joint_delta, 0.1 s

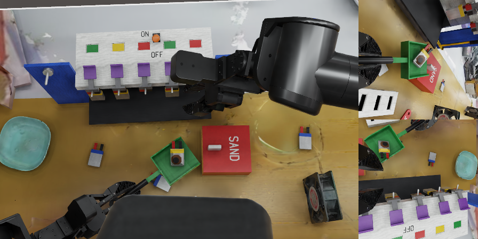R joints -72 -47 76 -128 -54 69 20, 373 -35 282, 10 44 -89, 99 -8 8, 29. L joints 16 66 -53 -112 21 -11 4, 203 112 98, 46 -71 -53, -84 -54 0, 14. Camera 96 1 1104, 27 -1 -96, -4 -100 0

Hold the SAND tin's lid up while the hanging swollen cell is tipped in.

R506504516507515502501501 L500500500500500500500486
